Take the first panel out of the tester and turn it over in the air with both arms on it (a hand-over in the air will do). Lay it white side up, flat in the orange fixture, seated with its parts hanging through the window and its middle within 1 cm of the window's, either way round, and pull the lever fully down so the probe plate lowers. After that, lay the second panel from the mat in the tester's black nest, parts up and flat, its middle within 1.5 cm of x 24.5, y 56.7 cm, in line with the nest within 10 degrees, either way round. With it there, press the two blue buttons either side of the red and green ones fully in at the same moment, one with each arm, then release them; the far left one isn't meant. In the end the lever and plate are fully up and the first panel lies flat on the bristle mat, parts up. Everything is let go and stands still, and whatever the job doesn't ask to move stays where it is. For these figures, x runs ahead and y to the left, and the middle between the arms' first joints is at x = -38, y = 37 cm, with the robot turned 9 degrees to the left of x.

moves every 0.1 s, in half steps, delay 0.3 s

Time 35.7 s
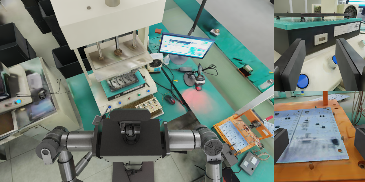C561 R706828310589521541541506409060e603765224 L449819386536493593593499464026e399790246

R496502505
R497500507
R496500508
R496502508
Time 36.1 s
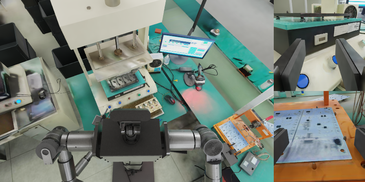C561 R706829311589521541541505409060e602765225 L449819386536493593593499464026e399790246

R500500500
R500500500
hold
hold
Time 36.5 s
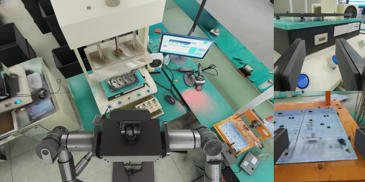C561 R705829312589521541541505409060e601766225 L449819386536493593593499464026e399790246

R494486492
R491474484
R495482486
R498494494
hold
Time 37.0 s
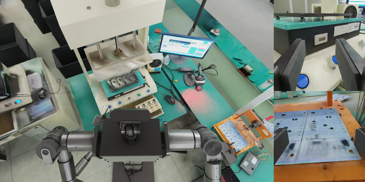C561 R704827312589521541541507409060e601765225 L449819386536493593593499464026e399790246

hold
hold
R476490512499500496462
R451478525499498488462
R418466540498500484480
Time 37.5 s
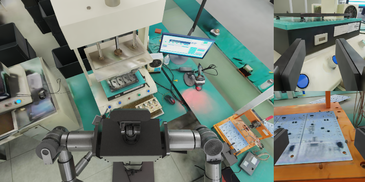C561 R703826311589521541541507409060e600764223 L449819386536493593593499464026e399790246

R394456555498500480500
R406464547501500484500
R429476535502500489500
R465488517
